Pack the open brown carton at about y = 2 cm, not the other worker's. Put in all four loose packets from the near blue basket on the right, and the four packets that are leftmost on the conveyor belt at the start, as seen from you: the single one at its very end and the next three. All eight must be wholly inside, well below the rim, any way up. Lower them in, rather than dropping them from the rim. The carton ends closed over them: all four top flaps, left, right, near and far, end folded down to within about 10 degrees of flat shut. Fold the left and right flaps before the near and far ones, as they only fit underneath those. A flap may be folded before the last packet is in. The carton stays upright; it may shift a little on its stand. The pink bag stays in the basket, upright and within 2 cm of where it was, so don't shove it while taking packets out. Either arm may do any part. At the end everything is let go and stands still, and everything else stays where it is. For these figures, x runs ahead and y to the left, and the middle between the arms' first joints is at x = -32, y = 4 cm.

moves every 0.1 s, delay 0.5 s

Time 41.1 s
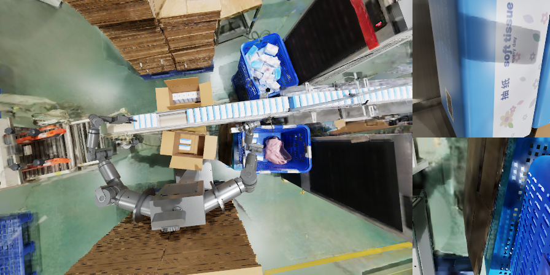C587 R575807281498600501599502511077e606793240 L318796303548587505587451509096e266747223

L499500500500500500493
L499500500500500500493
L499500500500500500493
L499500500500500500493
L498501500500500500493
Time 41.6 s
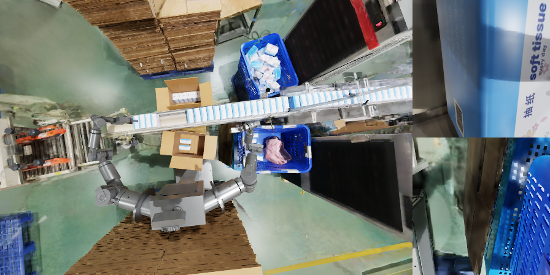C587 R575807281498600501599502511077e606793240 L318800303548587505587451509093e266748222

L498501500500500500493
L498501500500501500493
L498501499500501500493
L497501499500500501493
L495501499500500501493
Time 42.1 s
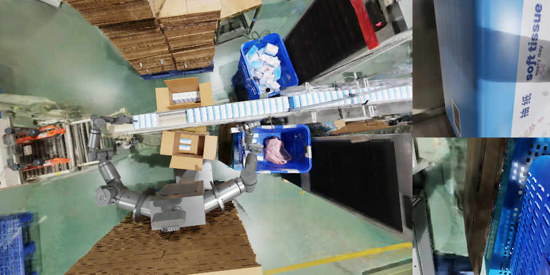C587 R575807281498600501599502511077e606793240 L318799303549587505587451510083e266748222

L495500499500500500495
L494501499500500501493
L495501500500500501495
L495501500500500500493
L493502500500500500493
